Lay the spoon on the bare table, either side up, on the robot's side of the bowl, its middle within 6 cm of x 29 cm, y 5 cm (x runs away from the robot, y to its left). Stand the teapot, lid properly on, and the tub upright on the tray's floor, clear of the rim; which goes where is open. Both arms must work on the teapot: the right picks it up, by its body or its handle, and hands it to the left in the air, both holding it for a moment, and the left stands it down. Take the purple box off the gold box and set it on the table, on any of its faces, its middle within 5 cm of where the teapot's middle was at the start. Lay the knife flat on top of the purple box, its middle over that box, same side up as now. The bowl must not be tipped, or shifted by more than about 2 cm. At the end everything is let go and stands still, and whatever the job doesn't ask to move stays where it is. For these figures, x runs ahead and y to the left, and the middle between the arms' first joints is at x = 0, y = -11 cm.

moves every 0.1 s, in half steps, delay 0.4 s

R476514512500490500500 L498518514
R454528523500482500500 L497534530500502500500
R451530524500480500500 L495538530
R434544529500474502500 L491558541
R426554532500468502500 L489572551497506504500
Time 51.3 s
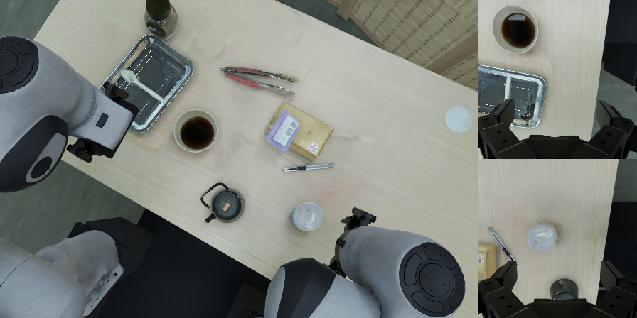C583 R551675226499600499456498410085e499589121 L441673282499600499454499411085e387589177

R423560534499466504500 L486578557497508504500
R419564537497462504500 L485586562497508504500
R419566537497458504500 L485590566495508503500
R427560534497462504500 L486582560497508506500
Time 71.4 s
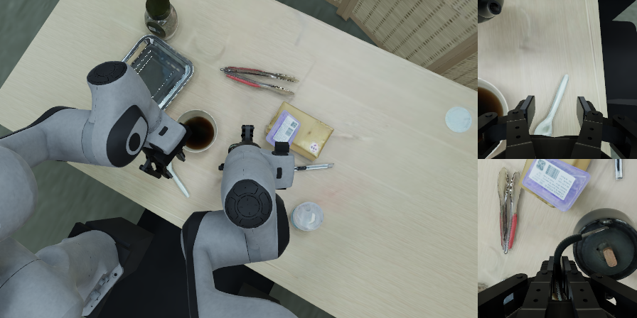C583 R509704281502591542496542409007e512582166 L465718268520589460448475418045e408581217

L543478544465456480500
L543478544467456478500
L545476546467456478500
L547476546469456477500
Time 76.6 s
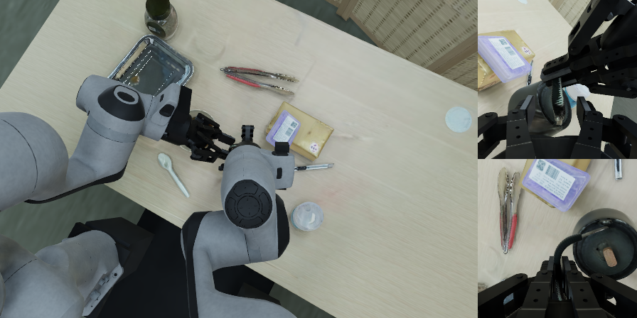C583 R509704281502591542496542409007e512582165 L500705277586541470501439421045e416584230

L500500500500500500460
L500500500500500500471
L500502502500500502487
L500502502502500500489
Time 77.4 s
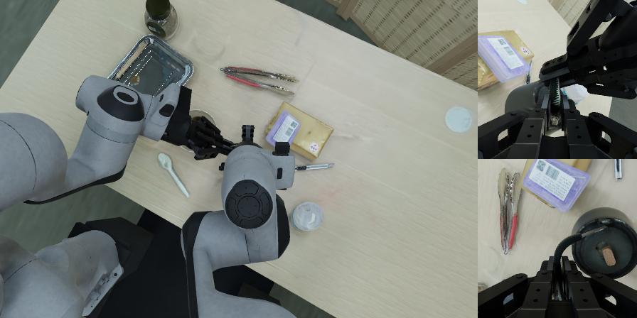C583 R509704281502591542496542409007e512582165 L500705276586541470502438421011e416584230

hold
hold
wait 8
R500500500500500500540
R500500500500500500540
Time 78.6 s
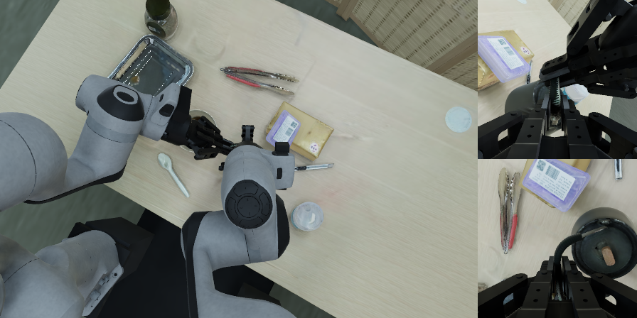C583 R509704281502591542496542409007e512582165 L500705277586541470501439421011e416584230

R499480492500500500540
R499460482500500500540
R505444472498496500540 L504498501
R513434460496494499540 L504498501
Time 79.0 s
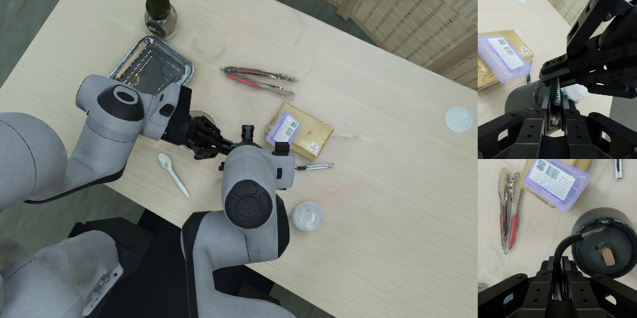C583 R509704281502591542496542409013e512582165 L500705277586541470501439421011e416584230

R531448463490484498532 L494472511
R546468469486476500521 L486446520496498501490
R542488479488480500509 L484440522
R538508492488480502500 L465434539494496499490
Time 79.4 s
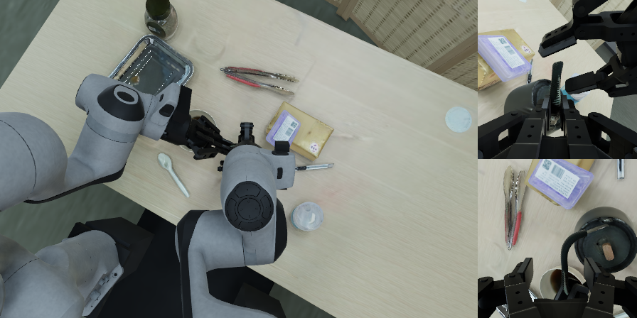C583 R508699280501591542498543409059e511581161 L500705277586542469501440420010e416584230

R530518503486480502500 L451436549494496499490
R527522511484478501500 L435442558492496499490
R519518517488484502500 L445454548494496499490
R520522524488484500500 L447464552494498499490
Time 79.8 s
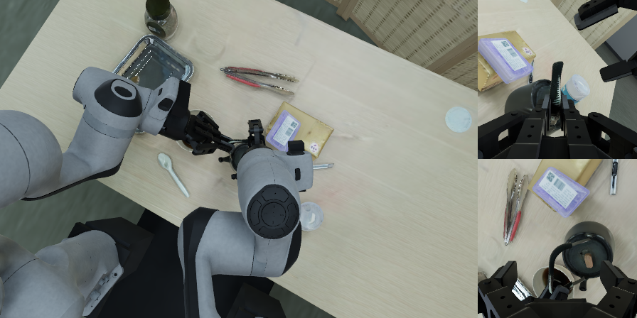C583 R514693276498592539509539408085e512581152 L499702279585543469501439420010e415584229

R520528528486482500500 L447472552492498501490
R522534528484478499500 L443478559492500501490
R520532528486482502500 L453486553492500501490
R521532530486484502500 L450496558490500500490
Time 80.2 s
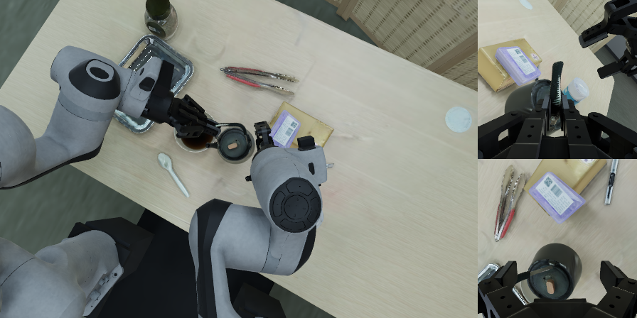C583 R518693275495594535519535408085e514581152 L491696288585542469502438421010e411583228

R523534530486482500500 L449506562489500502490
R523534530484480499500 L444512570488500502490
R520530528486484500500 L453512561489500502490
R522532528486484500500 L453514565490502500490
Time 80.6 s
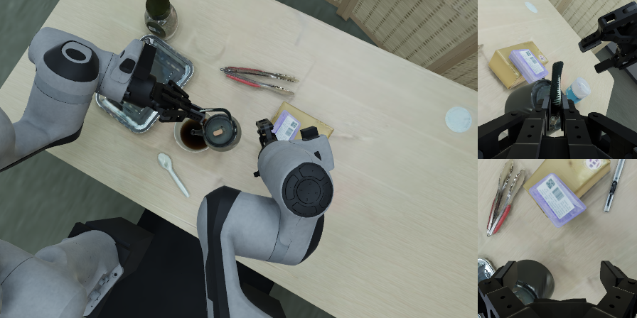C583 R520695276493595530530531410085e515581156 L482693295585542469503438422010e410583230

R524532528486482498500 L451514565490502500490
R526534529486478498500 L443516572489502502490
R524532526486484498500 L453514561489502502490
R526534529487484496500 L449516562489500502490
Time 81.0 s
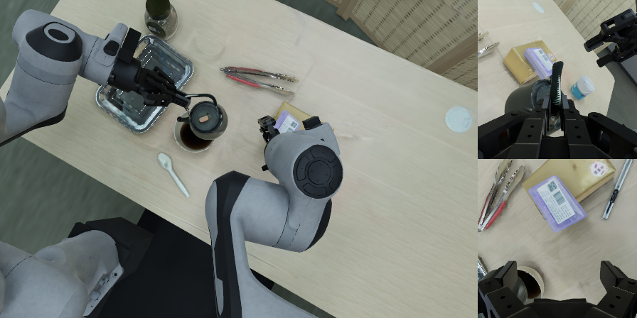C583 R523698278491596525539526412085e516581161 L474694304585543469504436423010e410585236

R528536529487482496500 L449516564490502500490
R530538527485478493500 L444518570490502500490
R530534525487482494500 L452516559490502500490
R534536526485482491500 L449520562489502502490
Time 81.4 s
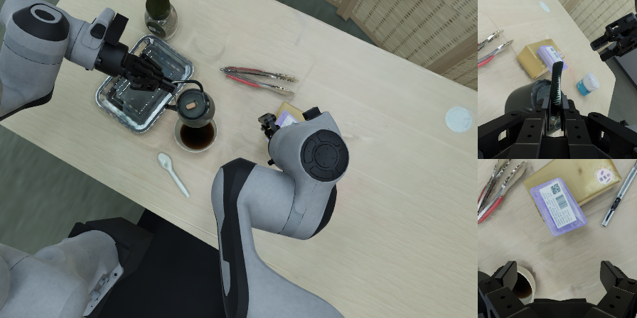C583 R524700279490597520549523416085e517582166 L466696313584543467504434425010e411589245

R536536526485480491500 L449522564489502502490
R538538527486478489500 L444524570489502502490
R536536524487482492500 L452520559490502500490
R538538525488482490500 L449524562490502500490
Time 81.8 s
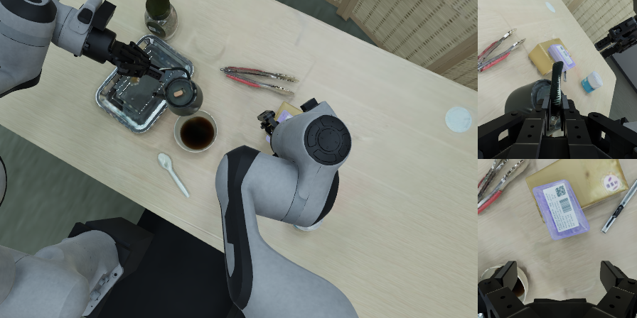C583 R525702282489598516557519420085e517583171 L458698322584542467505432427010e411593253

R540540525486480489500 L447526564489502502490
R542542527486478487500 L442530569489502502490
R538538525486484489500 L452524559491502503490
R538540527488482490500 L452530559492502501490
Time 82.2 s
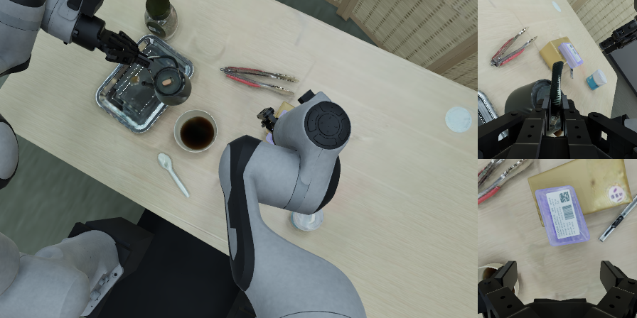C583 R527705284490599512566515426085e518584176 L450702330584542466505430428010e410599261

R540544529486480487500 L451534561492504501490
R540546529486478487500 L449538562491504503490
R538542527488484490500 L456532554491504503490
R536542528489486490500 L466538545492502501490
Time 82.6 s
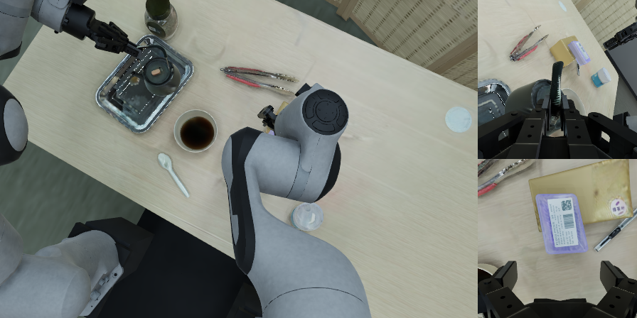C583 R529708286493599508574511433085e518586180 L442706339584542465506429430010e408606269

R534542528489486490500 L476538533492502501490
R533538524489488490500 L486532524494502501490
R529532519491492492500 L493528517494502499490
R526526515491496492500 L500522512
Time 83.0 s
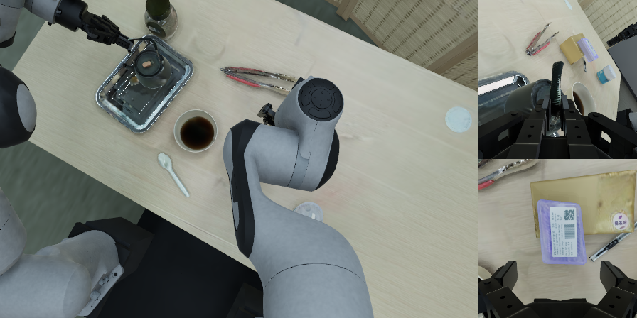C583 R531712288496600505581506441085e519588185 L435712346583542464506428431010e405615276

R525520510493498493500 L503518509
R525516508493500495500 L503510507
R523516508493500495500 L503508507
R523516508493500495500 L503506509
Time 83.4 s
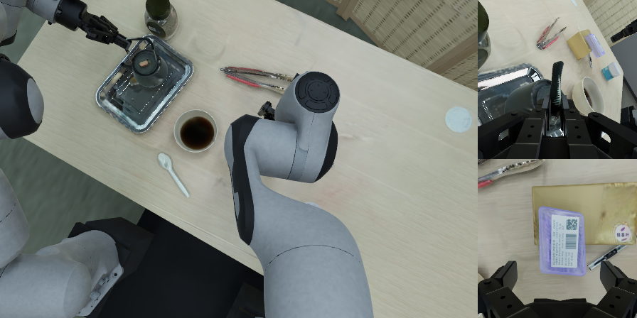C583 R532715291498600503584504446085e519589189 L432719349583542463507427432010e404621280

R521516508495502495500 L503508509
R515514507 L501512508
R509510506 L501510508
R502504502 L503506509
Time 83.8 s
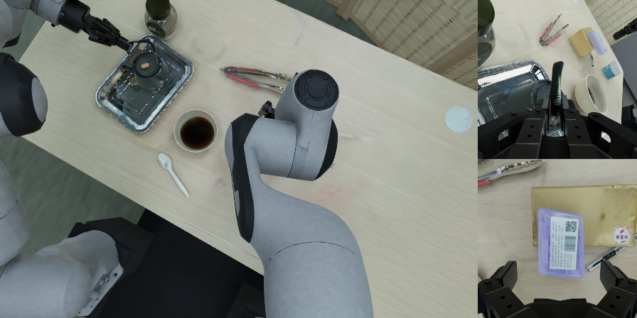C583 R532715291499600502585502447085e519590190 L433722349583542462507426433010e404623282

L502502511
R496494497 L502500511
R496492497 L503500509
R495494495 L503500509
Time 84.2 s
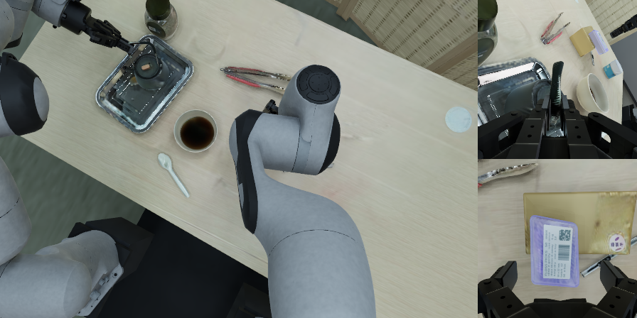C583 R535718292500600500585500447085e520592193 L432724349583541461506425434010e404625282

R495494495 L503500509
R495494495 L501500506
R495494495
R497494495
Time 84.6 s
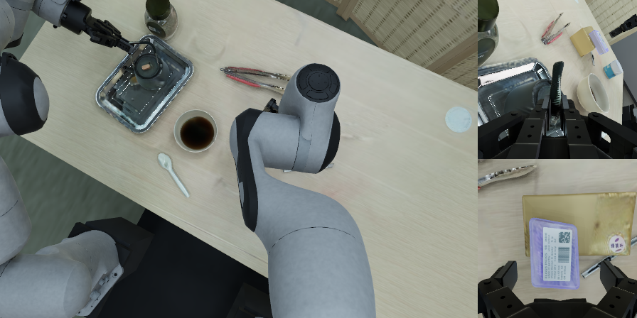C583 R535718292501600500584499446085e520592193 L432724349583541461506425434010e404625283

R497496493
R499496494
R499500494
R499502494
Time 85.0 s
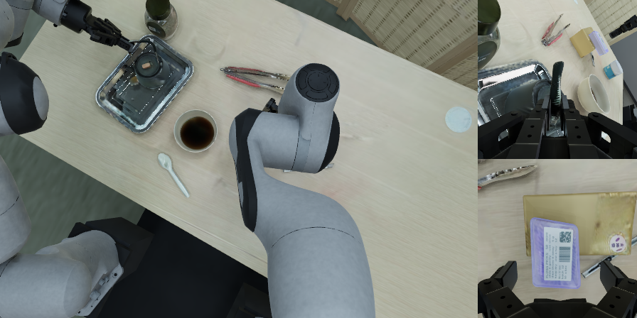C583 R535717292501600500584499446085e520592193 L433724350583541461505426433010e403626283

R499502494
R501502494
R500502498
hold
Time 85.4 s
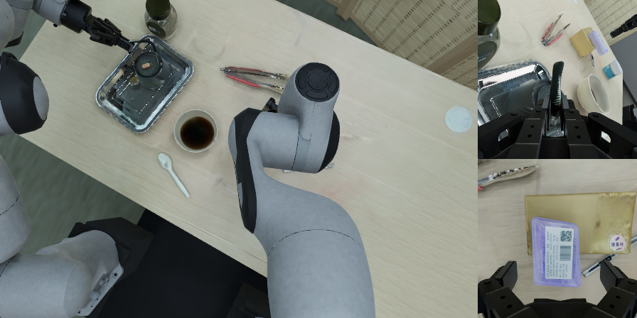C583 R535717292500600500584500446085e520592193 L433724350583541461505426433010e403626283

hold
hold
hold
R499508504 L500500500500500500540
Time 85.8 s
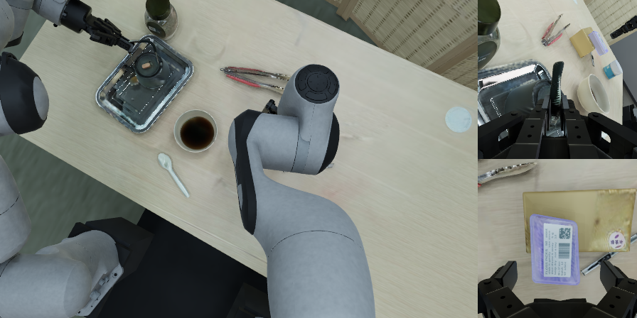C583 R535717291500600499584499446085e520591193 L433724350583541461505426433010e403626283

R499514504 L500500500500500500540
R497524506 L478490509500500502540
R497534508 L457480517500500502540
R496538510 L444468521505506507540
R496542511 L436464522510512512538
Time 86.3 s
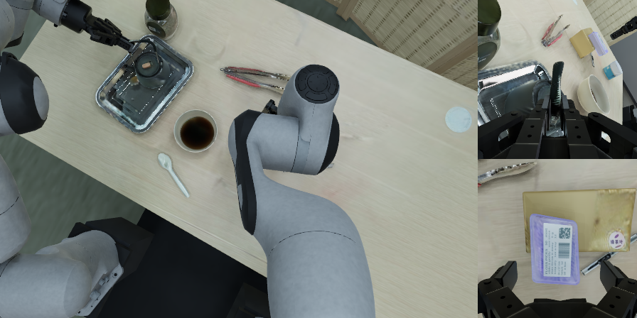C583 R535717291500600499584499446085e520591193 L433724350583540462505426433016e403626283

R498542514 L455462505518520523525
R498540514 L478462486525528531512
R498538514 L503462472532532536500
R498536514 L517460462536532541500
